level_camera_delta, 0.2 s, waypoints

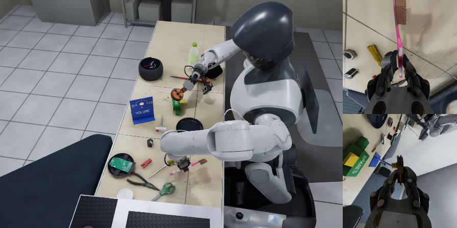R 88 968 1013, -53 16 -83, 32 -87 -37, 15. L 73 1063 578, 24 96 12, 38 2 -92, 11. Camera 1122, 1 76 65, 100 -1 0

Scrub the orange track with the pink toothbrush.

R496505483495492496485 L487482520508503500489
